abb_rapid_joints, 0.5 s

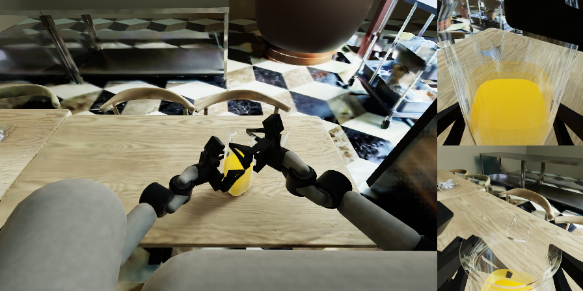R joints 8 46 -28 -132 24 6 -9, 487 2 226, 67 74 -9, 74 -67 -1, 73. L joints 15 40 -18 -124 14 9 -30, 476 19 136, 52 -82 -25, -84 -54 0, 79. Torso joints 658. Base. Camera 64 60 638, 70 1 -72, 1 -100 0
T_ROB_R: MoveAbsJ [7.5,45.7,-27.7,-132.0,24.1,6.5,-8.5], vmax, fine, tool0;
T_ROB_R: g_MoveTo 73.1;
T_ROB_L: MoveAbsJ [15.1,40.0,-18.0,-123.9,14.2,9.0,-30.4], vmax, fine, tool0;
T_ROB_L: g_MoveTo 79.3;
Set_torso [657.9];
Set_base [0.0,0.0,0.0];

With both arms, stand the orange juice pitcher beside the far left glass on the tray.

T_ROB_R: MoveAbsJ [6.1,47.9,-26.5,-136.6,28.8,12.1,-6.4], vmax, fine, tool0;
T_ROB_R: g_MoveTo 32.7;
T_ROB_L: MoveAbsJ [14.8,42.2,-17.4,-129.4,17.0,15.9,-29.2], vmax, fine, tool0;
T_ROB_L: g_MoveTo 38.3;
